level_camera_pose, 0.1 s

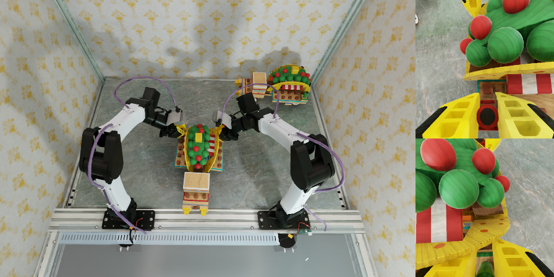R 46 815 487, -76 65 6, 10 3 99, 16. L -96 810 494, 79 61 -4, -3 -1 -100, 16. Camera 954, 1 87 49, 100 -1 0
R511704372424565506510503599016 L476703374579561496497499400016

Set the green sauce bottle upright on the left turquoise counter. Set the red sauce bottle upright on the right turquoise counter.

R511704372424565506510503599046 L476703374579561496497499400046
